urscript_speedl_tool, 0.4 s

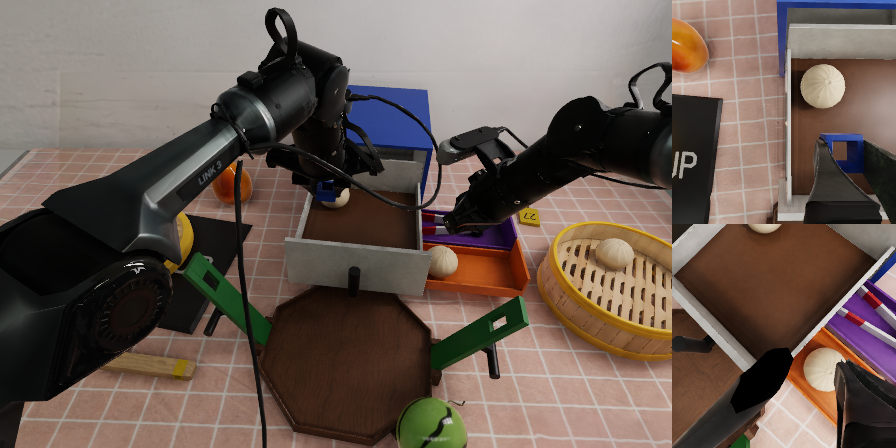R 174 385 427, -35 87 36, 80 8 59, 0. L -10 350 469, 6 90 43, 99 0 -13, 27. Camera 510, 1 67 74, 100 -1 0

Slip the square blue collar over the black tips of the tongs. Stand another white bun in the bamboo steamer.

speedl(in_tool([-0.028, 0.003, 0.028, -0.02, 0.05, -0.04]), a=5) # right
rq_move(150) # right
speedl(in_tool([0.024, -0.054, -0.029, -0.39, -0.05, -0.25]), a=5) # left
rq_move(198) # left
